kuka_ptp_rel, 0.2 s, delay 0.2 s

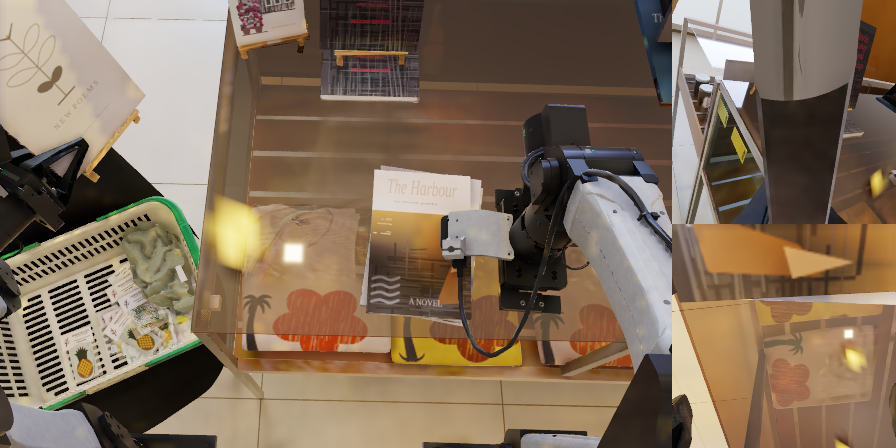R joints 0 86 56 -60 0 -88, 245 -228 83, 1 0 -100, 100 -3 1, 98. L joints 38 91 27 48 69 -7, 345 298 165, 84 -53 -10, -47 -80 37, 12. Camera 6 -12 792, 37 0 -93, 3 -100 1

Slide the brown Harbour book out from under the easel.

R: PTP_REL {A1 -0.02, A2 3.62, A3 2.18, A4 1.22, A5 -0.11, A6 0.00}
L: PTP_REL {A1 0.02, A2 0.06, A3 0.30, A4 0.13, A5 0.30, A6 0.12}
L: GRIP(5.3)
